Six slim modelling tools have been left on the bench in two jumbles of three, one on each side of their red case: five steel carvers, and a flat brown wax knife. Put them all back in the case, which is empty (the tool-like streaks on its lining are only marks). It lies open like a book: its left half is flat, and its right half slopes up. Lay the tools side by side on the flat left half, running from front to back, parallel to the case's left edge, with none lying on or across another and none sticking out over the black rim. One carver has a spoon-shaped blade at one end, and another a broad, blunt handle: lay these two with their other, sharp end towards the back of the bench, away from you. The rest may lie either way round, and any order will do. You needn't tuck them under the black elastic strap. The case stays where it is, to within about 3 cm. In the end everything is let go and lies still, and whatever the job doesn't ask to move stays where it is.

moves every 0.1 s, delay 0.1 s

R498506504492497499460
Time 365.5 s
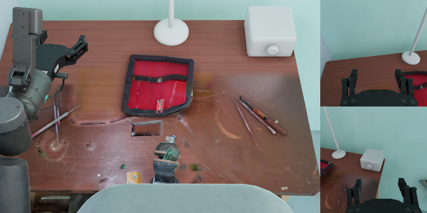C558 R581660368476526594597499525072e581685244 L444664398515528595599502483073e430688268

R496512507485494499460
R491516512479489495460
R486524514474485493472
R483527515475484491484
R481530514477485489493
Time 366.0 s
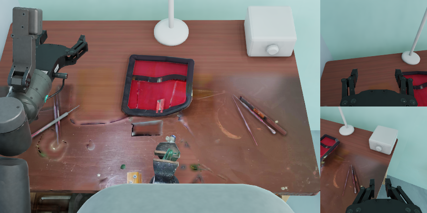C558 R575671373464560571590503544015e601670258 L444664398515528595599502483073e430688268

R477532511480488489500
R481534508483491488500
R473537505487494489500
R468537504489497489500
R466536500492501491500e498478529
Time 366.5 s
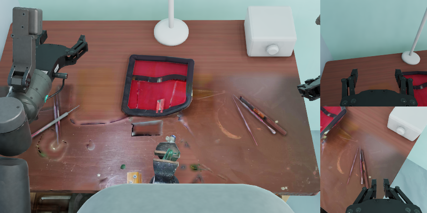C558 R562686376466581548583503555014e614650274 L444664398515528595599502483073e430688268

R469532500495505493500
R468530497497508497500
R468527495498509499500
R473525494499511500500e484522506
R475523494499512501500e488514505
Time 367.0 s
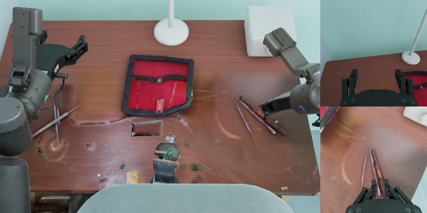C558 R546702376480587546591500541014e608652283 L444664398515528595599502483073e430688268

R483524495500510500500
R485524495500507501500
R492516496499504501500e498502501
R497506497e501496502
R503500501
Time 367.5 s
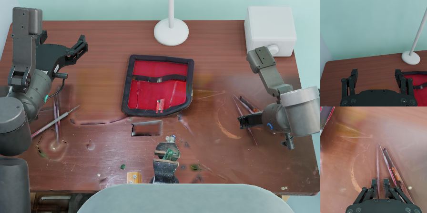C558 R540710374484587547595501530014e605656284 L444664398515528595599502483073e430688268

R502499501
hold
hold
R499501502
R497503503500499499500
R495504504
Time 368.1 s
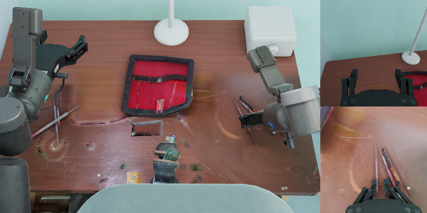C558 R540710374485587547595501530014e605656284 L444664398515528595599502483073e430688268

R494504504e501492508
R496502503e503489507
R501502502
R502504500
R501507500
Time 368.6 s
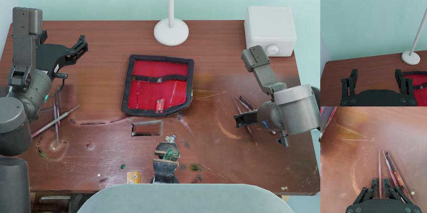C558 R538712376484587547595500531014e605653287 L444664398515528595599502483073e430688268

R501508500
R500508499e503494501
R499507499e503493502
R501508499
R500500500
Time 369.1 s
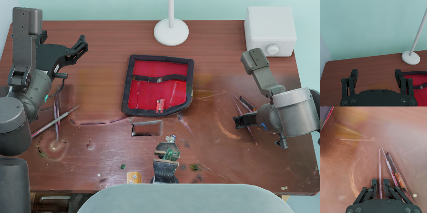C558 R538714376484586548595500531013e605652288 L444664398515528595599502483073e430688268

R500500500500500500500
R499500501
R500500500
R500502499500500500486
R500504499500500500486
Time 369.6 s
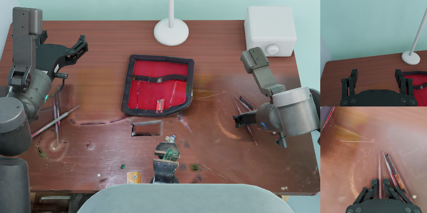C558 R538714377484586549595500531007e605652288 L444664398515528595599502483073e430688268

R500503499500500500493
R500503498
R500503498
R500503498
R500503498
R500503498
R500503498
R500502498
R500499498499500500514
R500497498499500500514
R500497499499499500512
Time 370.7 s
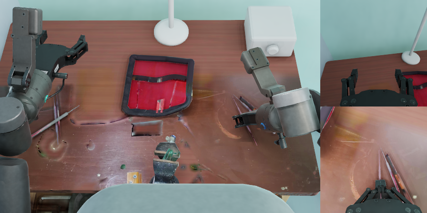C558 R538713376484586548595501531010e605652288 L444664398515528595599502483073e430688268

R501498501
R501497502
R501498502
R501498502
R501498502
R501498502
R501498502
R501498501
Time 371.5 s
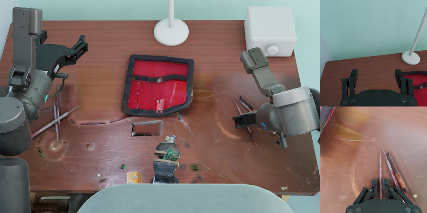C558 R538713376484586548595501531013e605652288 L444664398515528595599502483073e430688268

hold
R501500498
R501501495
R501502494500501500500
R500503496
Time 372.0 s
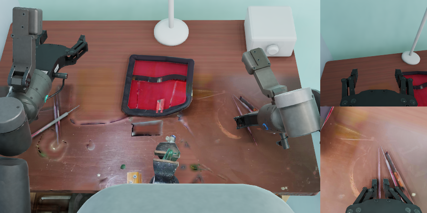C558 R539714375484586548595500531013e606652287 L444664398515528595599502483073e430688268

R499503498
R499504499
R499505498
R500500500
R500500500500500500500
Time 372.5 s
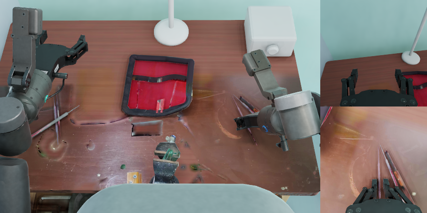C558 R539714375484586549595500530013e606652287 L444664398515528595599502483073e430688268

hold
hold
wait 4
R499502499
R498504499499499500500
R498503499499499500487
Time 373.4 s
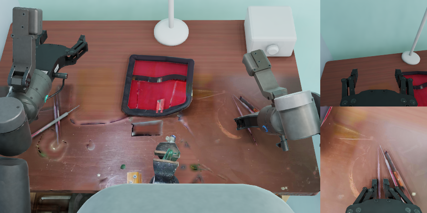C558 R539714376484586549595500530013e606652287 L444664398515528595599502483073e430688268

R499503498499499500487
R499502498499499500493
hold
hold
hold
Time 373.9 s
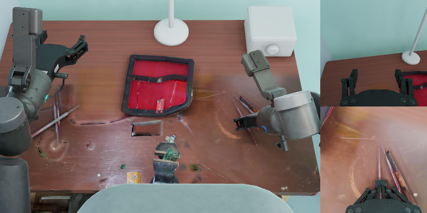C558 R538714375484586548595500532002e605652287 L444664398515528595599502483073e430688268

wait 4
R500492500
R500483500
R493473506501501501498
R488465513503503502498
R470465520502505505498
R459466526501506507498
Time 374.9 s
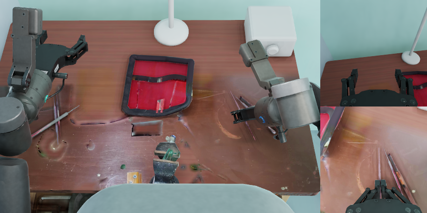C558 R535706376484587547596502529002e603651291 L444664398515528595599502483073e430688268

R449472531500508508498e464498537
R448478533500510508498e459496536
R445488530500511508498
R445494529499513509498
R446503526499513509498
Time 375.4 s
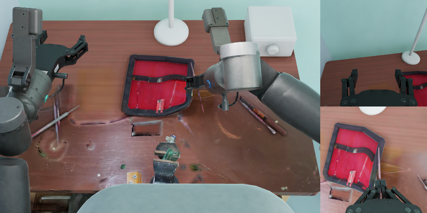C558 R509697389480585548598516513002e583652306 L444664398515528595599502483073e430688268

R449508525500514509498
R458515520501513508498
R465520515501511507498
R478523509500507505498
R487522505500505503498
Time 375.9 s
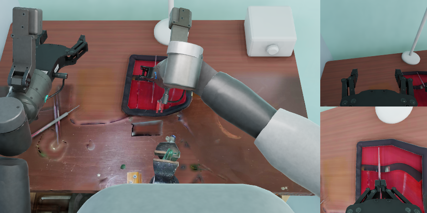C558 R485705399478582553595530492002e562655311 L444664398515528595599502483073e430688268

R496512503500503501498
R498503501e500497502
R499497502e503496502
R502496504
R502496503
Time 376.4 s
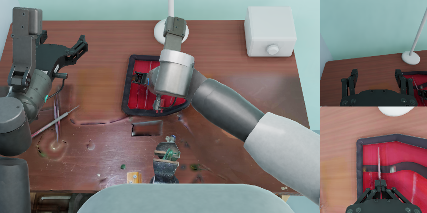C558 R484709399479583552595530490002e559655311 L444664398515528595599502483073e430688268

R501496503
R501496503
R500496503
R500496502
R500496502
R500496502
R500496502
R500496502
R500497502
R501498502
R501498502
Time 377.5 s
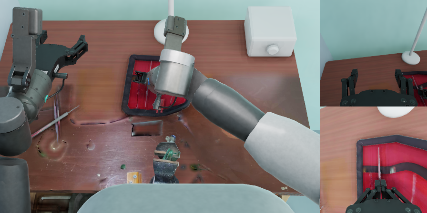C558 R484709400479582553595531490002e559655311 L444664398515528595599502483073e430688268

R501498501
R501498501
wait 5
R498503503
R496506505501501501498
R496506503
R498507499
R498506498499499500514
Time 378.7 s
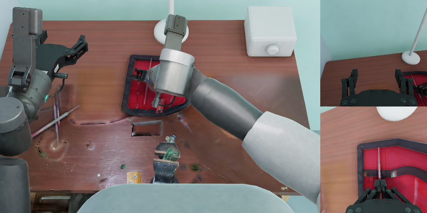C558 R484710401479581554594532489002e558655311 L444664398515528595599502483073e430688268

R498505498499499500507
R498504498500500500505
R498503498e501496502
R498503498e501496502
hold
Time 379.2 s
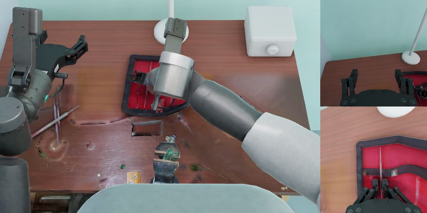C558 R483711401479581554594532489009e559655311 L444664398515528595599502483073e430688268

R500494500
R500489499
R506478497500494499510
R514472494501489498510
R533471489502482496507
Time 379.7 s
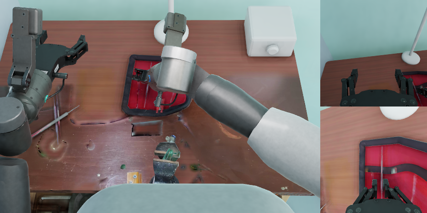C558 R485705400477582552595531494015e563652312 L444664398515528595599502483073e430688268

R544475481502476495500
R556482478501476493500
R557487475501477492500
R560495474501479492500
R561501472500481492500
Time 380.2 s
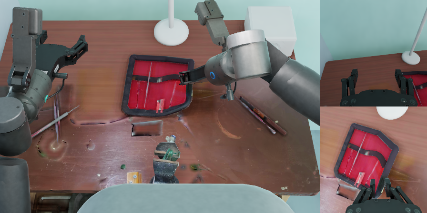C558 R510696390466584542592520533019e589645306 L444664398515528595599502483073e430688268

R560507471500484491500
R558509472500486491500
R556513472499487492500
R555515473499488492500e530474472
R549519475499490493500e524475476
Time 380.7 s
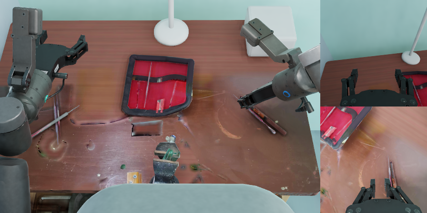C558 R540699377468588534581507558019e609637292 L444664398515528595599502483073e430688268

R544520478499492493500
R531522483499494495500
R521522488499496497500
R510515492
R505507496
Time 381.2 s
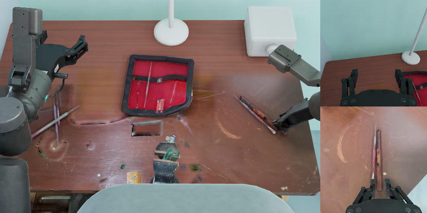C558 R557708370472591531574500567019e616630284 L444664398515528595599502483073e430688268

R500503498
R500503498
R500503498
R500503498
R500503498
R500502499
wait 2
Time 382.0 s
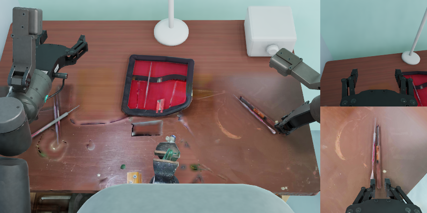C558 R557709369472591530574500567019e617630284 L444664398515528595599502483073e430688268

hold
R500505498
R499510497
R500513497
R500512499
R500509500
R500506500
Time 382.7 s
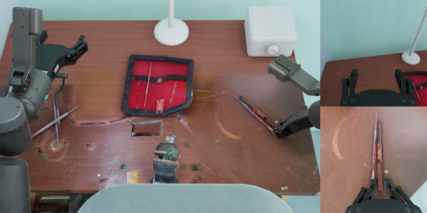C558 R557713369472591531574501567019e616631284 L444664398515528595599502483073e430688268

R501505499499500499481
R502505498499500499481
R502504498499500499490
R501502498499500500494
R501502498499500500494
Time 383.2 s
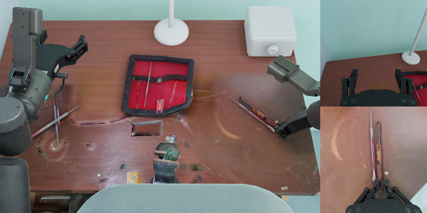C558 R557714369472591530574501567006e616632284 L444664398515528595599502483073e430688268

R501502498500500499494
R501502498
R501502498
R501502498
R501502498
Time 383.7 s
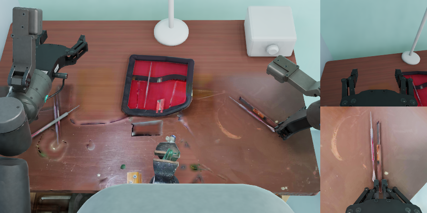C558 R557714369472591531574500567006e616632284 L444664398515528595599502483073e430688268

R501502498
R501502498
R501502498
R501502498
R501493498
R501484498
R490474503499503502494
R479467508500506504494
R464468511500509503494
R455472511499511503494
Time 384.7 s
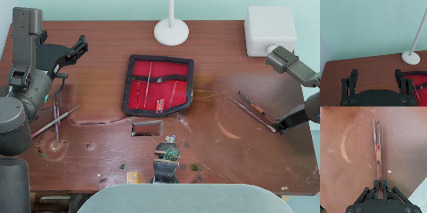C558 R553706368474592529579503561006e615631286 L444664398515528595599502483073e430688268

R448477511498511503494e479505529
R450480512498511503494e477495533
R447484516498513501494
R442488518497516500494
R436493520497518500494
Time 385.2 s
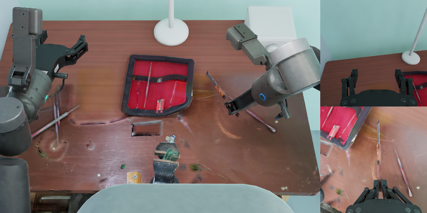C558 R527698373477593529591510540006e602633301 L444664398515528595599502483073e430688268

R436496523498519500494
R437504524500520500494
R438509525501521500494
R447516520503519501494
R457520517505517501494e446520507
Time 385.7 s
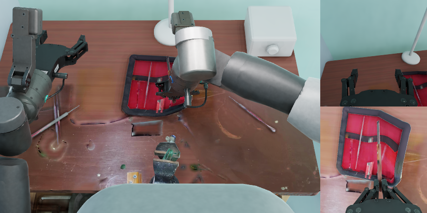C558 R493700384489593536599511503006e571636317 L444664398515528595599502483073e430688268

R473523512504513500494e461520500
R480523507502509501494
R492512506502505501494
R497503502
R499498502
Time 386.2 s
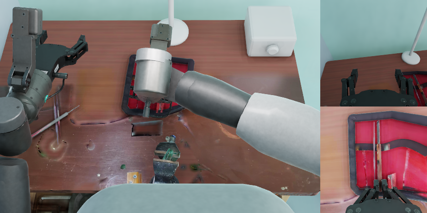C558 R485709388494591541599511489006e557642317 L444664398515528595599502483073e430688268

R499497501
R499497501
R499498501
R500498502
R500498502
R500498502
R500498502
R499498501
R499498501
R499498501
R499498501
R499498501
R499498501
R499498501
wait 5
R500502500
R501505501
R501507500
R501508498
R500507498499500499514
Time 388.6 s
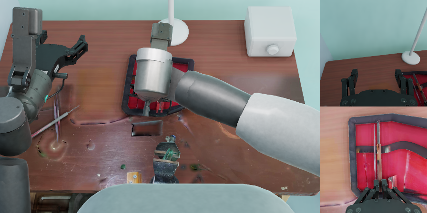C558 R485710389494591542599512489006e557642317 L444664398515528595599502483073e430688268

R501505498499500499510
R501504498500500499508
R501504498
R501504498
R501503498
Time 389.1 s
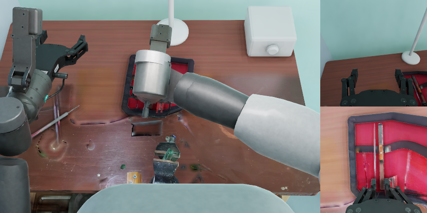C558 R485710389495590542599511489016e556643317 L444664398515528595599502483073e430688268

R501503498
R501503498
R501503498
R501503498
R501502499
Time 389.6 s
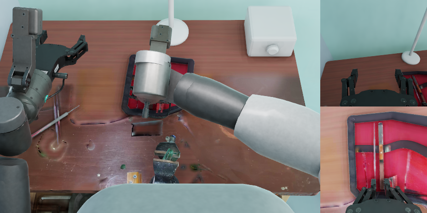C558 R485711388495591542599511489016e556643317 L444664398515528595599502483073e430688268

hold
hold
R501495500
R501489500
R506476500501495500500
R513467501502491501500
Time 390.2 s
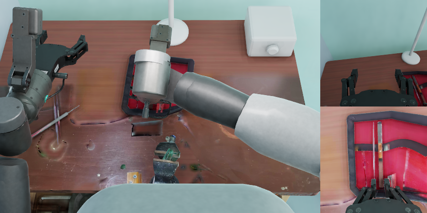C558 R485709388495591541599510490016e559642317 L444664398515528595599502483073e430688268

R532468501505483500500
R545473498508476500500
R557483495510475499500
R559491491510476499500
R559500488509478499500e562501459
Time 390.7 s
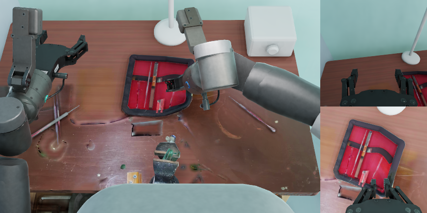C558 R505697387478585547596509527016e585636311 L444664398515528595599502483073e430688268

R558504488509480499500e554502455
R553510486508482501500
R551512487508483501500
R545518487506486501500
R540521488504488501500
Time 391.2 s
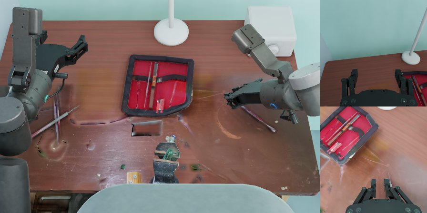C558 R532700383460576551580502560016e610634292 L444664398515528595599502483073e430688268

R530522491502491500500
R523523494501495500500
R510514497e502507494
R506507498e500506497
hold
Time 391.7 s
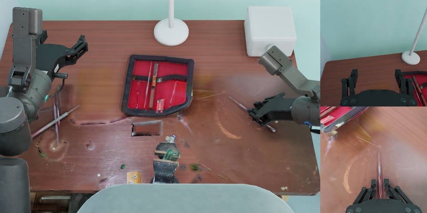C558 R543709379454574548572500569016e615634284 L444664398515528595599502483073e430688268

R501498501
hold
hold
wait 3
R499505501
R499510502500499500500
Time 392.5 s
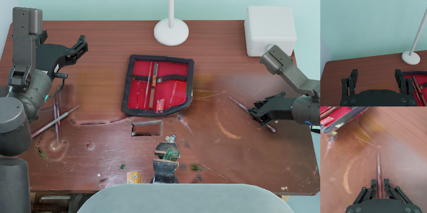C558 R543709380454574549572500569016e615634284 L444664398515528595599502483073e430688268

R499513501
R500513499
R499511499
R499508499
R499505499499499500484
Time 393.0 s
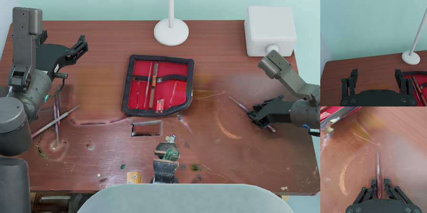C558 R543713380453574548572500569016e614636285 L444664398515528595599502483073e430688268

R499503499499499500484
R499502500500500499492
hold
hold
R499501499
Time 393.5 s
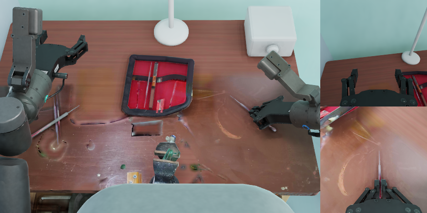C558 R543714380453574548572500570004e614636285 L444664398515528595599502483073e430688268

R499501499
R499501499
R499501499
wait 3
R500492499
R500483499
R494472505500504501496
R486466511500508502496
R470467517499513502496
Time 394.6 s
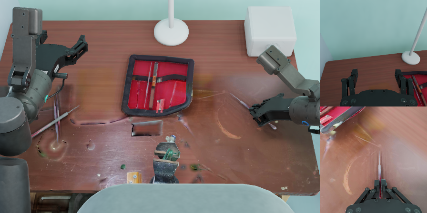C558 R542708380456576548575501567004e614635286 L444664398515528595599502483073e430688268

R459470521498517502496
R450476521498517502496
R450482521498518501496e459529533
R447489522498519501496e448533535
R443493522499521502496
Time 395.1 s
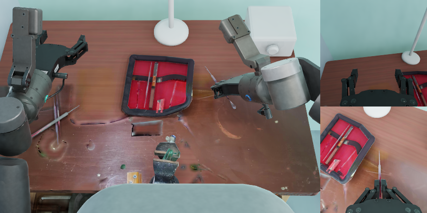C558 R518697390475578557593504537004e595643301 L444664398515528595599502483072e430688268

R444500522500523500496
R444506520501523499496
R452513516502521499496
R461519512503520498496
R477524507503515498496
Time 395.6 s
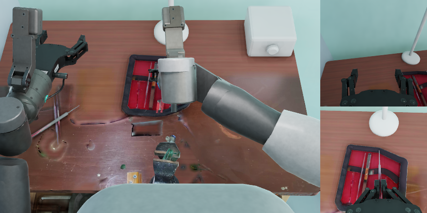C558 R494699399497576565600502502004e566652312 L444664398515528595599502483072e430688268

R485525503502509499496
R498517502500505499496
R500506501
R502500501
hold
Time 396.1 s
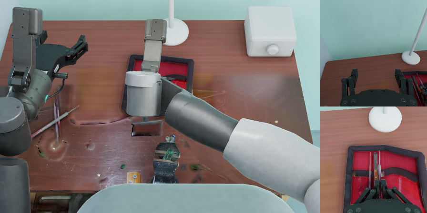C558 R489706400507575566600500491005e553654312 L444664398515528595599502483072e428688268

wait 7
Le485497500
Le471494500
Le464491500
Le464489501
L499502500e466487501
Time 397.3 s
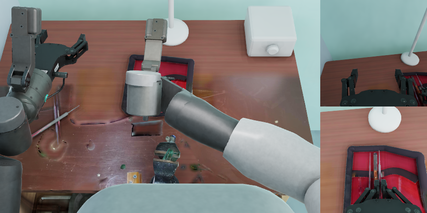C558 R489706400507575566600500490005e553654312 L445663398515528595599501484072e420686268

hold
hold
hold
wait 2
R500505501
R500509502
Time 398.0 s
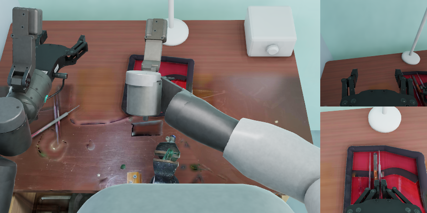C558 R489706400506574566600500490005e553654312 L444664398515528595599502483072e412683268

R500510500
R498509498
R498506498500500500514
R498505498500500500506e502495503
R498504498e502494503
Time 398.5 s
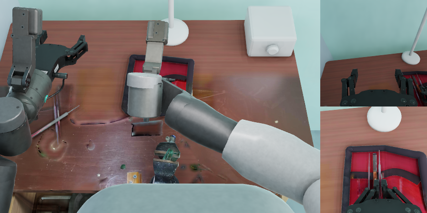C558 R489709401506575566599501489009e552654312 L444664398515528595599502483072e412683268

hold
R502502501
R501502500
hold
hold
